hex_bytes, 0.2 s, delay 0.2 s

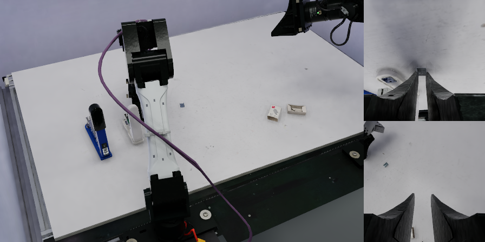R 275 543 989, -84 36 41, 51 27 82, 25. L -110 743 839, 2 100 -8, 99 -1 13, 10. Camera 755, 0 67 74, 100 0 0

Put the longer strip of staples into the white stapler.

800800800800800800B868C38BD7DC7FF8217EBEB9
